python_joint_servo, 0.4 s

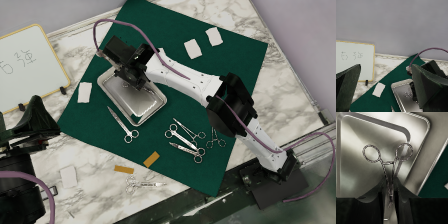R joints 33 143 125 -51 0 -1, 455 -16 21, 31 19 -93, 55 -84 1, 13. L joints -19 56 50 13 -14 -12, 358 222 372, 99 -8 12, -10 -97 24, 88. Camera 155 -2 774, 21 -9 -97, -40 -91 0
right.servo_j([0.573, 2.496, 2.190, -0.886, 0.006, -0.016])
right.gripper.move(0.013)
left.servo_j([-0.335, 0.975, 0.880, 0.228, -0.242, -0.209])
left.gripper.move(0.088)

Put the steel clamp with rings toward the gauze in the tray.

right.servo_j([0.573, 2.474, 2.186, -0.865, -0.004, -0.038])
right.gripper.move(0.000)
